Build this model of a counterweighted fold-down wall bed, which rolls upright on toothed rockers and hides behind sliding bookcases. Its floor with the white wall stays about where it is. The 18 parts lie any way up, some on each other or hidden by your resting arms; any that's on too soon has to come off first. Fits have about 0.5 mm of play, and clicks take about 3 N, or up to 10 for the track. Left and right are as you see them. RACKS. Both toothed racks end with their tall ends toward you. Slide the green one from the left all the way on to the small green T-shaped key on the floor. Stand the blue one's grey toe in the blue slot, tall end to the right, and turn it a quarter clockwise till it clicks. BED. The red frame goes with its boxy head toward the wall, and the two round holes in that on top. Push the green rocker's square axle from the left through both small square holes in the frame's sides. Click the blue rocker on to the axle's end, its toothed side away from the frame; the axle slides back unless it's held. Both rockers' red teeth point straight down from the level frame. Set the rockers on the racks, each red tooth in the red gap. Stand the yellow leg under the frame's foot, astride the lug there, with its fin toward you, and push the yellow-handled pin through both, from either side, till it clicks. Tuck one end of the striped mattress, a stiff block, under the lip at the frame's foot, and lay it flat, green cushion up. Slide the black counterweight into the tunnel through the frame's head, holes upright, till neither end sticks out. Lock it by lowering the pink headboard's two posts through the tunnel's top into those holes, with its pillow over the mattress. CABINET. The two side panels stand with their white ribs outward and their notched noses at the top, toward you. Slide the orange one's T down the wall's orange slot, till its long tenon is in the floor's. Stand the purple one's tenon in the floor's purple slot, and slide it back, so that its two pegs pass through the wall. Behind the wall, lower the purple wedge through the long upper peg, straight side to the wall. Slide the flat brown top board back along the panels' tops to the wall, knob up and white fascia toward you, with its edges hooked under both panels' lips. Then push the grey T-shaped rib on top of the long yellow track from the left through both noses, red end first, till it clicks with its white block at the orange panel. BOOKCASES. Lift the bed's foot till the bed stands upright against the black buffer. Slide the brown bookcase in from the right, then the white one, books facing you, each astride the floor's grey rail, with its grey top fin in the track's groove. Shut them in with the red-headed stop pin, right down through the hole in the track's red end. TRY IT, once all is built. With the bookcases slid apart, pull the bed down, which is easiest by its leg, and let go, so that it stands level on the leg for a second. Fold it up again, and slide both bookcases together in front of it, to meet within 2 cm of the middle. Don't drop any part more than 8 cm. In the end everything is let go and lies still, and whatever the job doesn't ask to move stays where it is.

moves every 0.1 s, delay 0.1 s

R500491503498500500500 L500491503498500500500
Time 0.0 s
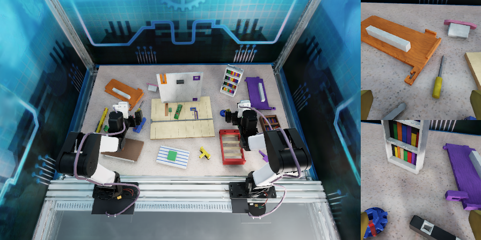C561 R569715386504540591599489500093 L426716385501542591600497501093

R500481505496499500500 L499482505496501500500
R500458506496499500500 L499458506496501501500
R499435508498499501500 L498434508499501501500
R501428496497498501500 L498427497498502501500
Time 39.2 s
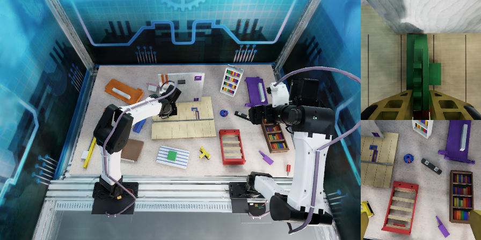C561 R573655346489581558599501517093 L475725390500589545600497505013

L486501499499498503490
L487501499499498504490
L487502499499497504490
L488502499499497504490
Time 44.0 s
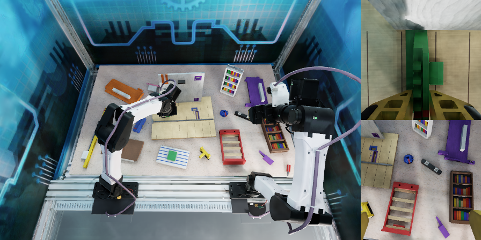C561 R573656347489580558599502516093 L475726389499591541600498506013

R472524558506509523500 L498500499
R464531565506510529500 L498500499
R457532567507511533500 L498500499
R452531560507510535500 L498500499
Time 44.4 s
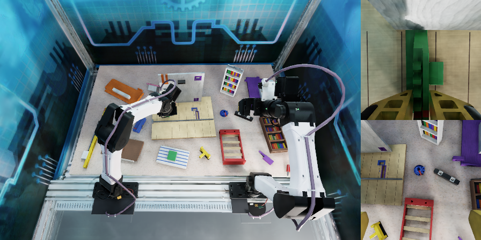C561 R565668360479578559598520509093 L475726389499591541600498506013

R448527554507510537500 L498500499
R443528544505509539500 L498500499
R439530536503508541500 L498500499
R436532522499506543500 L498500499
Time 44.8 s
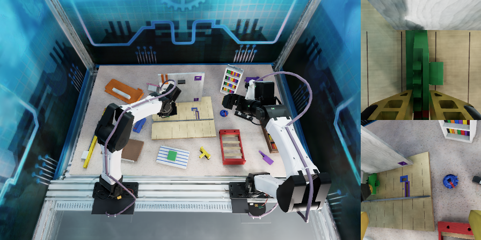C561 R551683373462569562587549500093 L475726389500591541600498506013

R435531512497504544500 L499500498
R441523502496503541500 L499500498
R447516495496501538500 L499500498
R460505493497500530500 L498500499
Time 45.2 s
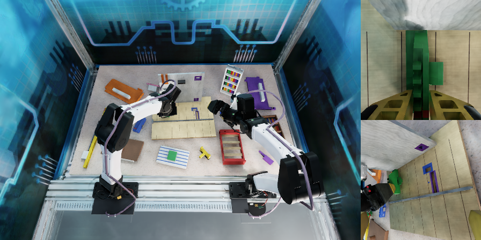C561 R533700373443558558565575489093 L475726389500591541600498506013

R469501493498499524500 L498500499
R480495497500499516500 L498500499
R487494499501499511500
R492494500501499507500
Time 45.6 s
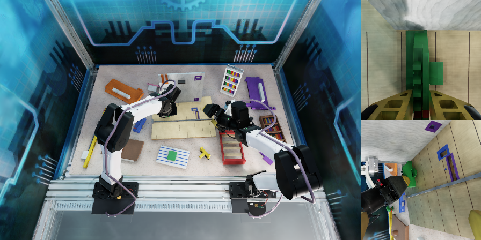C561 R526703370433548558549586486093 L475726389500591541600498506013

R493497499501498505500
R494500497500498504500
R494502496499498503500
R496503497499498502500
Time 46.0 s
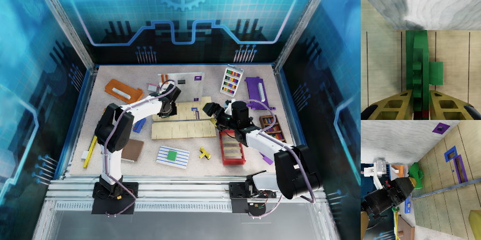C561 R525702371432544559546588487093 L475726389500591541600498506013

R497502498
hold
hold
hold
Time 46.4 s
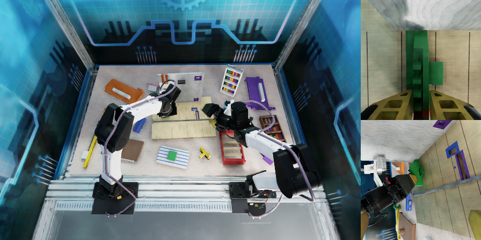C561 R524702370430543557545589487093 L475726389500591541600498506013

hold
L498500499498500501500
L497501498497500501500
L497501498496500501500
L498502498496500501500
L498502498496500501500
L499501499497500501500
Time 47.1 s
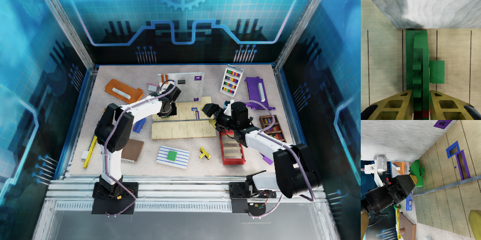C561 R524702370430543557545589487093 L475726389499591540600498506013

hold
hold
hold
L502501504
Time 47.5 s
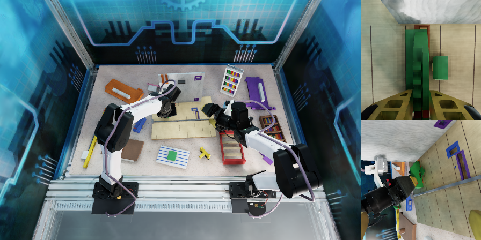C561 R524702370430543557545589487093 L474726388498592538600500506013

L503501505
L504502506
L503502504
L503502503
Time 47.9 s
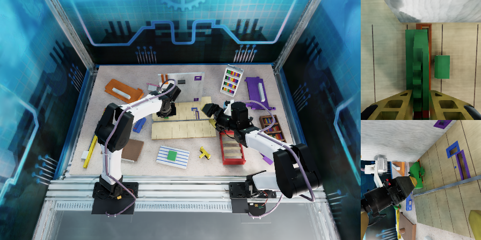C561 R524702370430543557545589487093 L474726388497593537600501506013

L503502503
L502502503
L502501503
L502501502
L502501502
L501501501499500499500
L500501501498500500500
L500501501497500500500
L500501499496500500500
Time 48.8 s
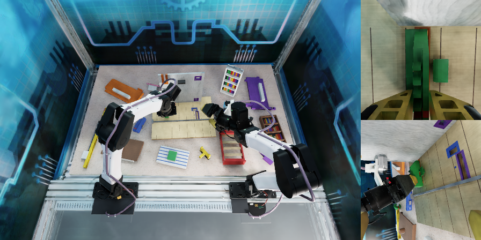C561 R524702370430543557545589487093 L474726389498593537600500506013

L501501496496501501500
L503501494497501502500
L502501493497501502500
L502501493497501501500
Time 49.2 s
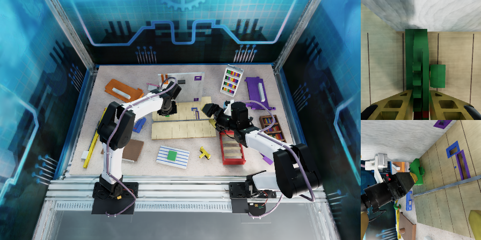C561 R524702370430543557545589487093 L475726390498593537600500506013

L500501494
L500501494
L501501494
L502501494
L501501494
L500501495
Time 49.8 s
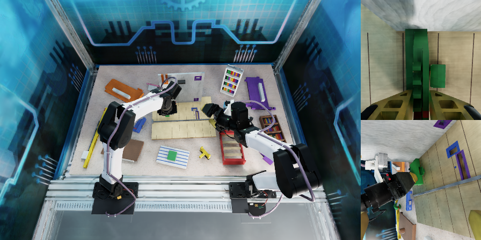C561 R524702370430543557545589487093 L475726390498593536600500506013

L500501495
L501500496
L501500496
L501500496
L500500496
L500500496
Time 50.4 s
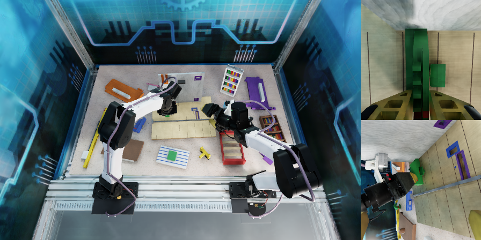C561 R524702370430543557545589487093 L475726390497593535600500506013

L500500497
L500500497
L500500497
L500500497
L500500497
L500500498
L500500498
L500500498
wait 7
L501500497
L503500495
L503500495
L503500496
L501500497
hold
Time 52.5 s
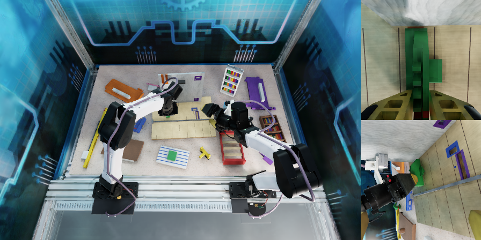C561 R524702370430543557545589487093 L476726389498594535600501505013

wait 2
L502500499
L505500499
L508500500
L510500500
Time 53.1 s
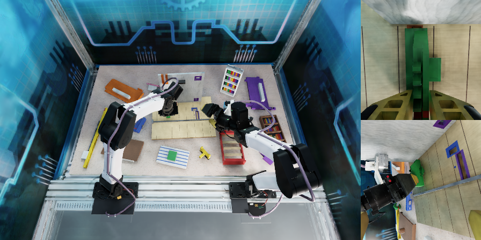C561 R524702370430543557545589487093 L476726388498594535600500506013

L510500501
L512500501
L515500501
L515500501
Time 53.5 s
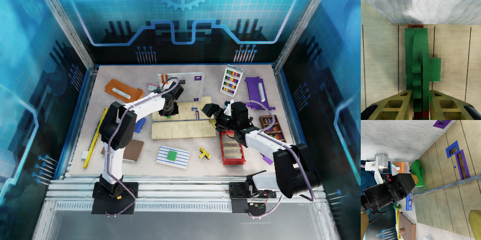C561 R524702370430543557545589487093 L476726388496594534600501508013

L514500501501503500500
L513500501501503499500
L513500501501503499500
L513500501501503499500
L513500501501503499500
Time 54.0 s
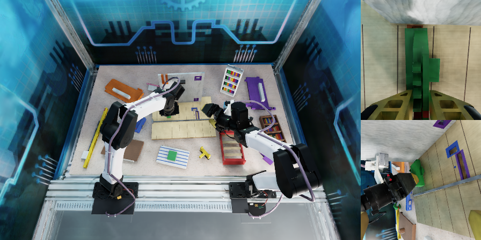C561 R524702370430543557545589487093 L477726388495594534600502509013

L513500501501503499500
L512500501501503498500
L507500501
L503500501
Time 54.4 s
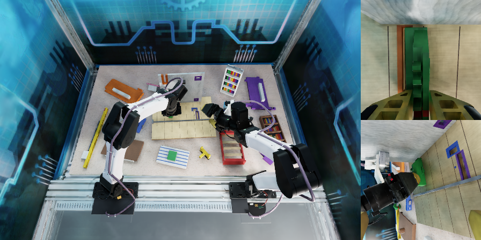C561 R524702370430543557545589487093 L479726388495594535600502507013

L502501502
L502500502
L502500502
L502500502
L502500501
hold
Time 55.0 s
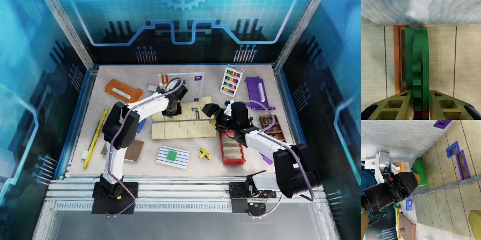C561 R524702370430543557545589487093 L480726388496594535600502506013

hold
L499501501500500500514
L499501501500500500510
L496500503
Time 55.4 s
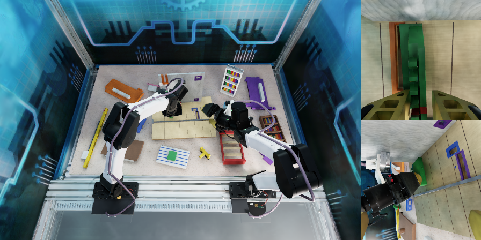C561 R524702370430543557545589487093 L481727387498594533600500505022

L493499506502498502500
L493499506502498501500
L493499506502498501500
L494499506502498501500
L494499506502498501500
L494499505502498501500
L495499505
L497499504
L497499504
L497499504
L497499503
L498499503
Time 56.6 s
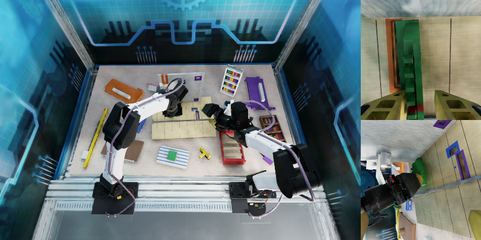C561 R524702370430543557545589487093 L482727387499594533600500504023

L498499502
L498499502
L498499501
L498499501
L498499501
